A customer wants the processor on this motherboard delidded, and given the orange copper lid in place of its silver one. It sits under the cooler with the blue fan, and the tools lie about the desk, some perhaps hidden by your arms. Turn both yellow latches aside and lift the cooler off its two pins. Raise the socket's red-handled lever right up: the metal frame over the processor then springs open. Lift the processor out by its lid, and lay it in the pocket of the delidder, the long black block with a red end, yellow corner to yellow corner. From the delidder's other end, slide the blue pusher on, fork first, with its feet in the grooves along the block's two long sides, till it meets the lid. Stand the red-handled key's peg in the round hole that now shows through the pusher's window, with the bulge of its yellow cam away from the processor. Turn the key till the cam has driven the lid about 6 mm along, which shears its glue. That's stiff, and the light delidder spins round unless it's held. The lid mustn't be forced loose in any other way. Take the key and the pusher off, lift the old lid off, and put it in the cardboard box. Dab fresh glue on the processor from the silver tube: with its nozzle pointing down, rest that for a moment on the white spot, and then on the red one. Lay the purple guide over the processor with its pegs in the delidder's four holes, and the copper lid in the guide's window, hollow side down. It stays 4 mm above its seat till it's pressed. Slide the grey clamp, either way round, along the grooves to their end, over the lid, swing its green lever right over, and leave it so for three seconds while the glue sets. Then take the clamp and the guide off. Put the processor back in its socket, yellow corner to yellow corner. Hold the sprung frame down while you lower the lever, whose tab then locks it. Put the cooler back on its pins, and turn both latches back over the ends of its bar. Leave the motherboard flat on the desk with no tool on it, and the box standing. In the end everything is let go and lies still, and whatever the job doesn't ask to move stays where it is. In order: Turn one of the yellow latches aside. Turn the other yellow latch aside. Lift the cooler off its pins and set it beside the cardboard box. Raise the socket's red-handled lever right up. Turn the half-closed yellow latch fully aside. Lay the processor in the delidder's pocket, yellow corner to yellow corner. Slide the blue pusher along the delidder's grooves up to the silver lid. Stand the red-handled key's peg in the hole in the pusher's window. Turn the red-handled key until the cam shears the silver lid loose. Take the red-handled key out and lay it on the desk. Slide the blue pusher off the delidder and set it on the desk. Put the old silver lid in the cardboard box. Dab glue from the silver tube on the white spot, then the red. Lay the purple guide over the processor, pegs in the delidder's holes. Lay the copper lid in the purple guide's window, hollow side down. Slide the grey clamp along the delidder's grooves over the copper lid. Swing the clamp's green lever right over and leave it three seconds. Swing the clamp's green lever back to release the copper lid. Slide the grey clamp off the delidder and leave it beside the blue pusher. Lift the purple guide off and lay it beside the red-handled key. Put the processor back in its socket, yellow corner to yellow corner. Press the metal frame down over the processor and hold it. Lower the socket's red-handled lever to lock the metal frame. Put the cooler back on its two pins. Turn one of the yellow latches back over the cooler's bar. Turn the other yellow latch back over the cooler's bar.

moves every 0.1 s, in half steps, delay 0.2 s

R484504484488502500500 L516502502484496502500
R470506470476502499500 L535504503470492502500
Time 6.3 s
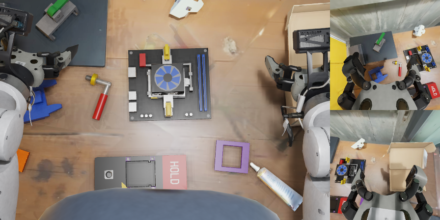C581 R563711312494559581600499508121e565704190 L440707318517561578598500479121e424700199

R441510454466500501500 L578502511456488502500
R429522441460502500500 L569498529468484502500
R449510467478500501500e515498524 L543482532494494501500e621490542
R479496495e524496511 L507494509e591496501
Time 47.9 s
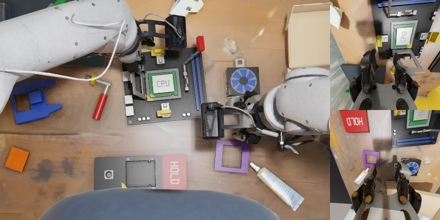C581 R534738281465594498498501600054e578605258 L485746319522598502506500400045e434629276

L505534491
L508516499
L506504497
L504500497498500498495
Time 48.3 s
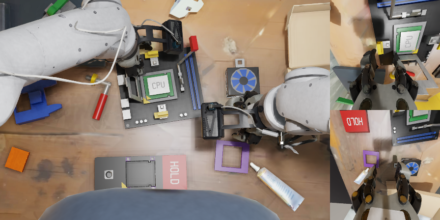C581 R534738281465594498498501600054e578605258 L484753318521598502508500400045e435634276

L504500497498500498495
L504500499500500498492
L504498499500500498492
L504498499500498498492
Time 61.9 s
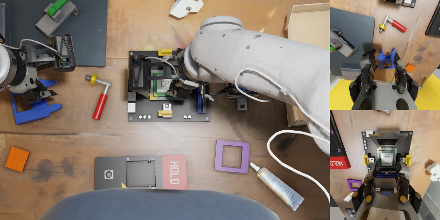C581 R500744305465594499499500600054e555622268 L434736302533594507520500402047e390611259

L455530482
L481514493
L492506497
hold
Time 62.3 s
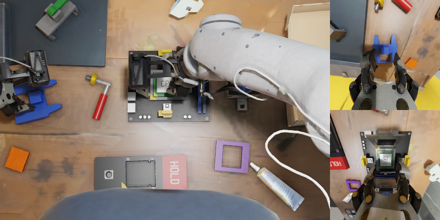C581 R500744306465594500499500600054e555623268 L422743296533594507524499403047e385615256

hold
R498522498500502500500
R495542497
R495546495
R495538497
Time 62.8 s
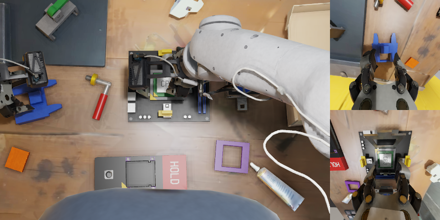C581 R500747306465594500500500600054e554624268 L422743296533594508524499403047e384615255

R496532501
R494528501
R496516501
R498506500
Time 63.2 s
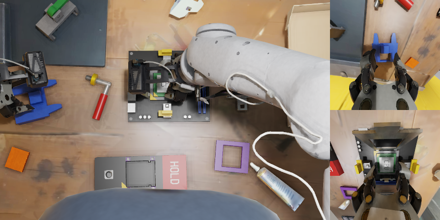C581 R499754305465594500500500600054e552631268 L422743296533594508524500403047e384615255

R500500502500500500492
R500500502500500500492
R500500500500500500484
R500500500500500500484
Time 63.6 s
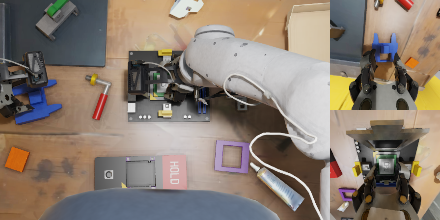C581 R499755305465594499500501600049e552632268 L422743296533594508524500403047e384615255

R500500500500500500484
R500500500500500500484
R500500500500500500492
R500500500500500500492
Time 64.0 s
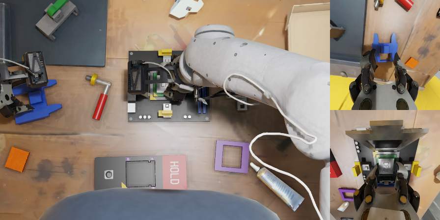C581 R499755305465594499500501600041e552632268 L422743296533594508524500403047e384615255

R500500500500500500492
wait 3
R500492500
R500482500
R498454498
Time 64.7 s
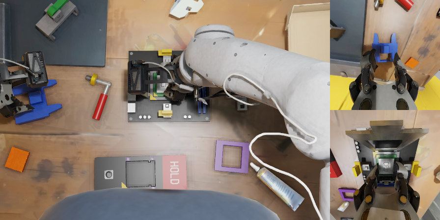C581 R499755305465594499500501600041e552631268 L422743296533594508524500403047e384615255

R497430496
R489400481
R485384462
R473392435
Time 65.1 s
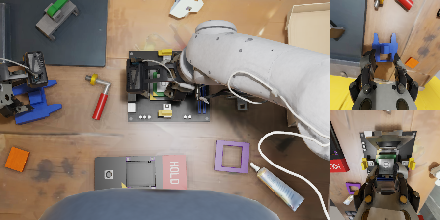C581 R499745303466594499500501600041e553623267 L422743296533594508524500403047e384615255

R470410415
R464442390
R461466382500496502490
R461500376
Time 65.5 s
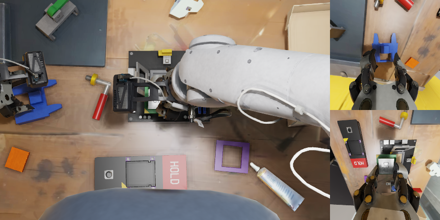C581 R494727289465594500501500600041e556605263 L422743296533594508524500403047e384615255

R461524378
R466560388
R470584399
R482592428
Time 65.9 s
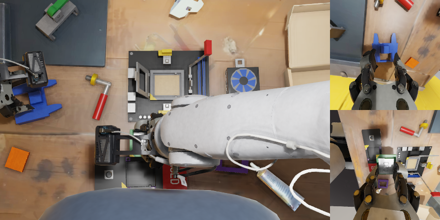C581 R487729267465594501500499600041e551603261 L422743296533594508524500403047e384615255

R489590451
R495570480e497576519
R499552490e510564515
R498526498
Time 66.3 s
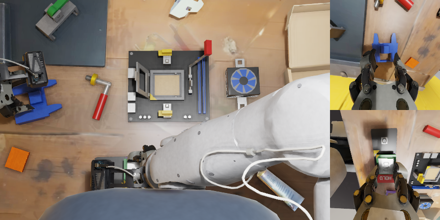C581 R483746254465594499498500600041e543616266 L422743296533594508524500403047e384615255

R500508500
hold
hold
hold
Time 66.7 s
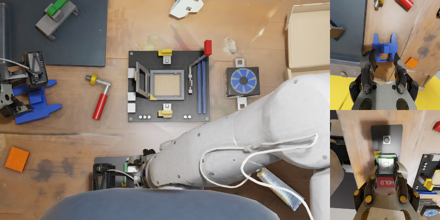C581 R483751253465594499499501600041e544623267 L422743296533594508524500403047e384615255

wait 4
R502508502500498502490
R505514503
R508512499
R504504497e510508503
R500504498e512512502
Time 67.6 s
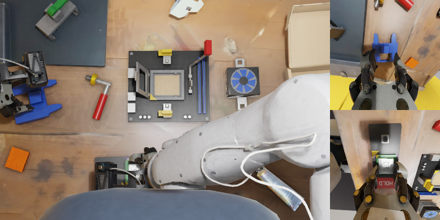C581 R484752254464593499498500600041e545624267 L422743296533594508524500403047e384615255

R497506496
R497504496
hold
R498500500500500502514
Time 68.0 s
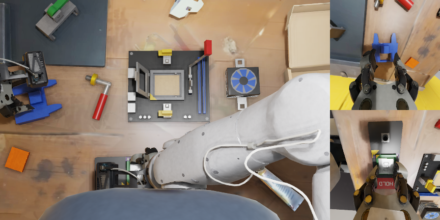C581 R484753254464593499498501600041e546626268 L422743296533594508524500403047e384615255

R498500500500500502513
R502500498500500500509
R502502498
hold
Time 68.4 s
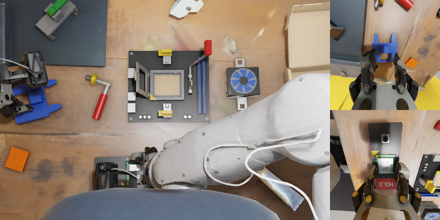C581 R484753254463593499498500600052e546626268 L422743296533594508524500403047e384615255

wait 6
R504482499
R506464499
R527454502500500516500
R547454504498500533500
R594488505496502547500
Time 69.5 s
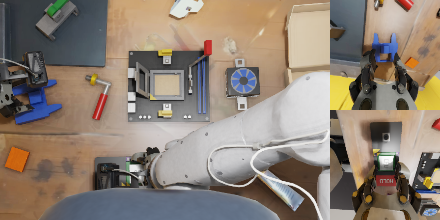C581 R485749254461592499497500600053e550624267 L422743296533594508524500403047e384615255

R616514506496504561500
R609532499494508545540
R579534501494508531540
R535518501496504517534
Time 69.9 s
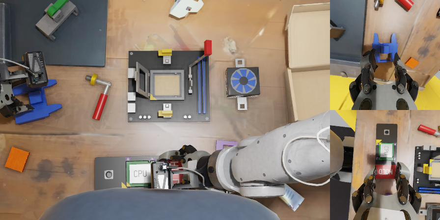C581 R500746254430571497495499600059e572626266 L422743296533594508524500403047e384615255

R516512502498504502515
R498500500500500500506
hold
hold
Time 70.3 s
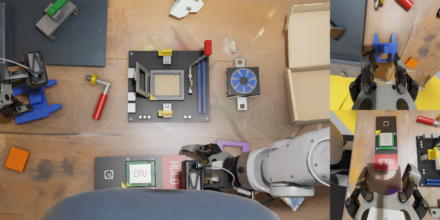C581 R507749254423564497497501600099e580633264 L422743296533594508524500403047e384615255

R498498502
R498498502
R498498502
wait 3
R490520499
R480540499
R479542495
R483536496
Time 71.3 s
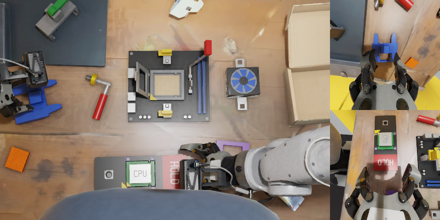C581 R506752255423564498497500600100e579635264 L422743296533594508524500403047e384615255

R492520499
R496508499
R498502498500500502460
R500502498500500502460
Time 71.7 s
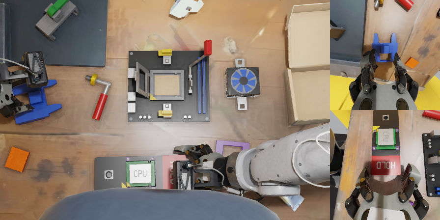C581 R503757255423564497497501600100e577641264 L422743296533594508524500403047e384615255

R500500500500500500460
R500500500500500500460
R500500500500500500460
hold
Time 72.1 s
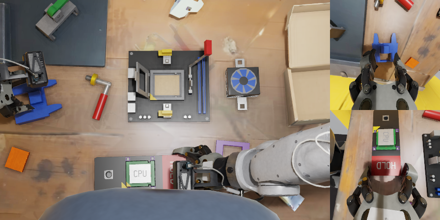C581 R503757255423563497497501600087e577641264 L422743296533594508524500403047e384616256

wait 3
L505524503
L509546505
L510548499
L508540497
L506522499
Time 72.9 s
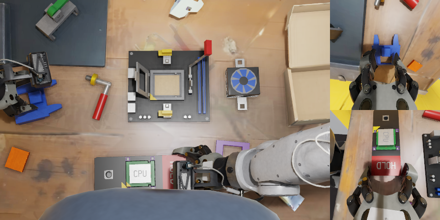C581 R503757255423563497497501600087e577641264 L423748297533594508524500403047e386619258

L504508497
L502500500500502500460
L502500500500502500460
L502500500500500500466
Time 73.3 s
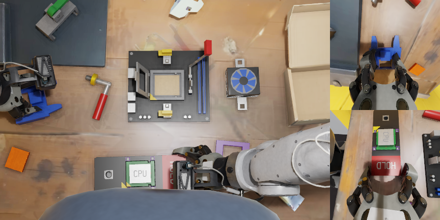C581 R503757255423563497497501600087e577641264 L423752297533594508524500403040e388622260

L500500500500500500473
L500500500500500500473
L500500500500500500473
hold
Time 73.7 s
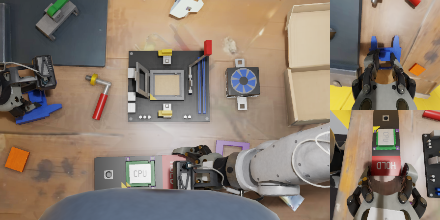C581 R503757255423563497497501600087e577641264 L424752297533594508524500403027e388622260

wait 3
L500492500
L500484500
L510472484500504500490
L520466469500508500490
L544476439500514500490
L561488415500518500490
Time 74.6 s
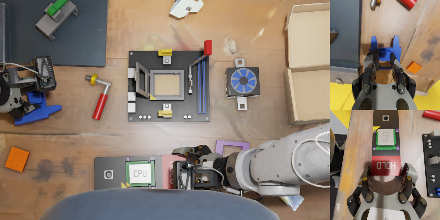C581 R503757255423563497497501600087e577641264 L425748295533594507522500402027e387619258

L570494395498518498490
L567494398498518498490
L568496396498518498490
L569498398498518500490
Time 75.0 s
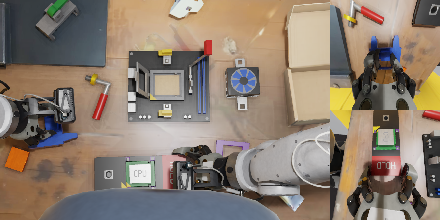C581 R503757255423563497497501600087e577641264 L437746278533594504510501401027e386616257

L567498398496520501490
L563498404498520498490
L540518440498512498490
L520536469498506498490
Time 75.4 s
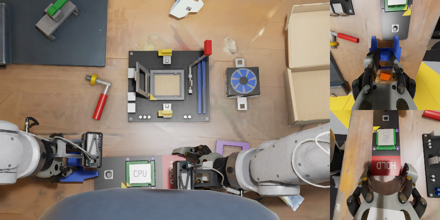C581 R503757255423563497497501600087e577641264 L450746259533594500497501400027e390617260

L507526493
L503508494
hold
hold
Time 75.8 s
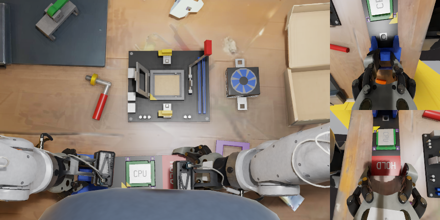C581 R503757255423563497497501600087e577641264 L454750253534594498493500400027e393622264

L508502501
L514502502
L516500502
L516500502
L510500497
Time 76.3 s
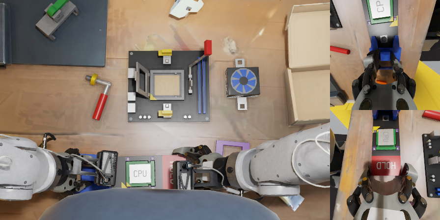C581 R503757255423563497497501600087e577641264 L455750253535594498493500400027e394623264

L503500494
L501500494
L501500494
L501500496
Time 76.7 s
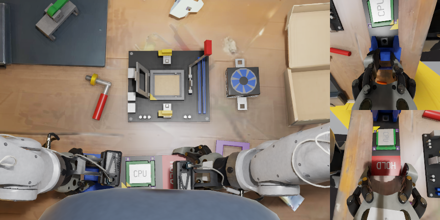C581 R503757255423563497497501600087e577641264 L457750253534594498493500400027e395623265

hold
hold
L506500499498496498490
L510500499498490498490
L516500500500488500490
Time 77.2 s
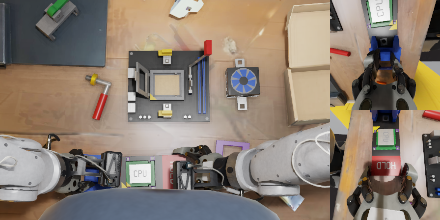C581 R503757255423563497497501600087e577641264 L457750253534594498494500400027e395624265

L520500501500488500490
L514500500500494500490
L506500499
L500500500
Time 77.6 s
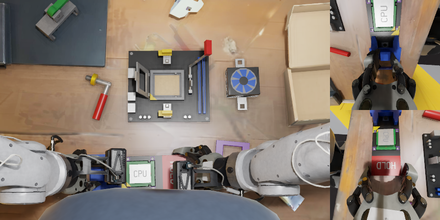C581 R503757254423563497497501600087e577641264 L460750253535594500502500400027e395626265

L500498500
hold
L520500501
L543500502
L555500502
L553500503
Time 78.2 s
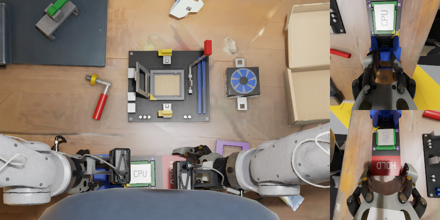C581 R503757254423563497497501600087e577641264 L463750253534594501502500400027e397627266

L541500502
L529500502
L514500502
L504500501
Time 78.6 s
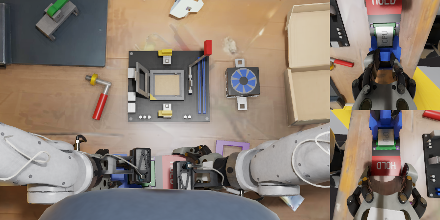C581 R503757254423563497497501600087e577641264 L472750253534594500502500400027e403630269

L502500502500500498521
L502500502500500498521
L500500502500498500518
hold
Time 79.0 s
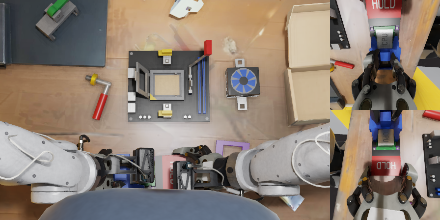C581 R503757254423563497497501600087e577641264 L473750253535594500501500400036e404630270

hold
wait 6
L496482501
L494462501
L488444516499486506500
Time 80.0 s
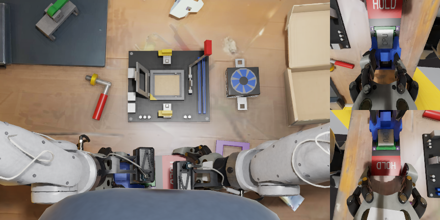C581 R503757254423563497497501600087e577641264 L473750253535594500502500400047e403629270

L484434529498470512500
L485442555499450518500
L484458571497438525500
L485476581498436527481
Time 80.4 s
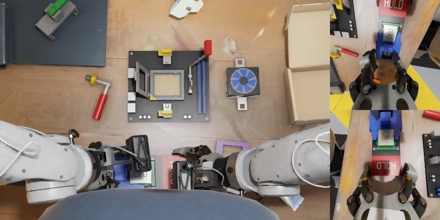C581 R503757254423563497497501600087e577641264 L470739257526596504520498402047e400623268

L486490585498436527481
L485510581495434525487
L483524583498434527500
L482546577496434527500
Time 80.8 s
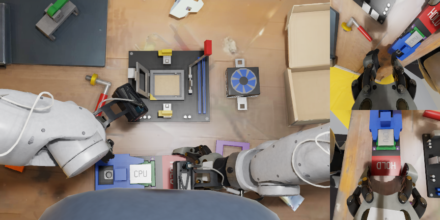C581 R503757254423563497497501600087e577641264 L465736273502600508564505424030e403623269

L486560571495436525500
L490556548497452521500
L496544529498468512500e554532511
L500524512499486506500e531510506
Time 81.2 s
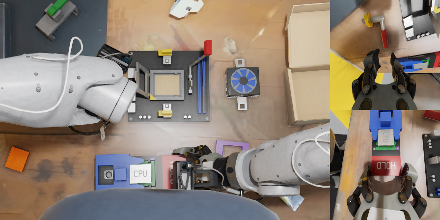C581 R503757254423563497497501600087e577641264 L460745288480598501590519461028e413632273

L497508510
hold
hold
hold
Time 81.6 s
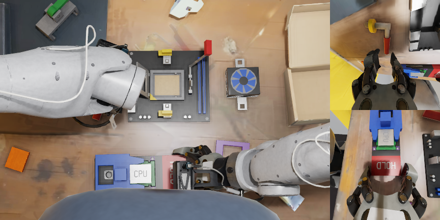C581 R503757254423563497497501600087e577641264 L460749291476597498593522470028e419636274

L500522500
L496544499500498500500
L495546497
L496538499
L498520500e512504502
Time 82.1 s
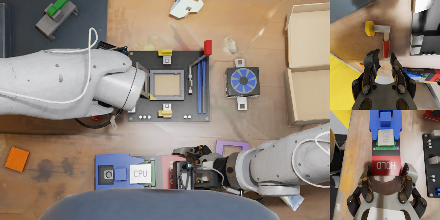C581 R503757254423563497497501600087e577641264 L460754291476597498593523471028e420639274

L500508500e510494503
L501500506502502500472
L501498504500502500472
L500498502500500500484
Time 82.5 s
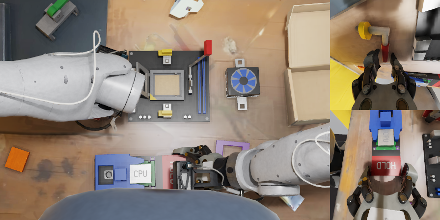C581 R503757254423563497497501600087e577641264 L459758290476597497593522471022e421641274

L501498504502500500484
L501500504502500498484
hold
hold
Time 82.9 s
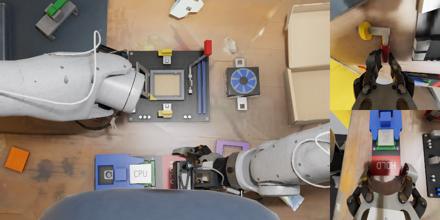C581 R503757254423563497497501600087e577641264 L459758291476597498593523471016e422641274

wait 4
L502490500
L502482500
L502462488498496486490
L504448473498492472490
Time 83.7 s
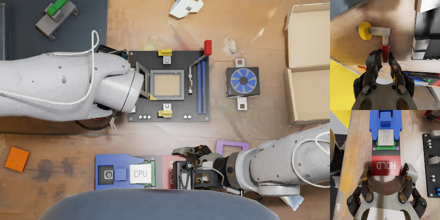C581 R503757254423563497497501600087e577641264 L459757291477597498593522470016e419640274

L509444450497486452490e375462461
L518446427497484436490e351472432
L510450416497482432490
L511454408495480432490
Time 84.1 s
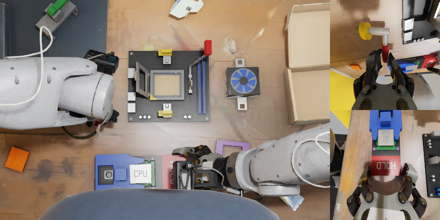C581 R503757254423563497497501600087e577641264 L462748283505600496597495476016e401635267

L511464404493480432490
L510470400493480432490
L506480400493480434490
L507484402493480434490
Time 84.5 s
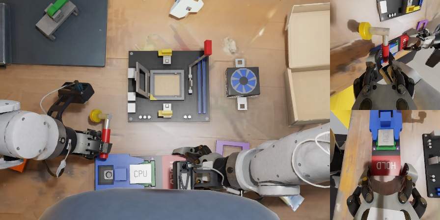C581 R503757254423563497497501600087e577641264 L467738265555583498583445488016e375635246

L503494405491482437490
L501500409491482437490
L502516425491486449490
L501528437491490461490
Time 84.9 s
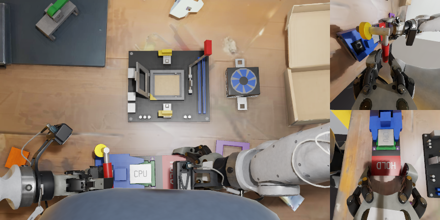C581 R503757254423563497497501600087e577641264 L470732247590544506544410498016e368641232

L501538465495496480490
L500550484
L500528500
L500510498
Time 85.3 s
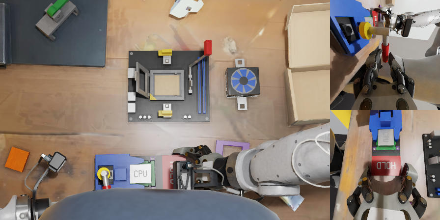C581 R503757254423563497497501600087e577641264 L470737238597522511522402504016e372653234

hold
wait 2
L502504500498500502490
L504506497
L503506495
